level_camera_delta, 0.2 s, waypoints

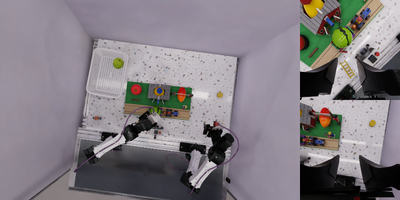R 377 1193 -116, -3 66 75, 100 1 2, 56. L -13 1266 -86, 53 77 36, 60 -4 -80, 56. Camera 1429, -1 100 4, 100 1 0

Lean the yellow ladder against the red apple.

R500500500500500500499 L443557455469468523499
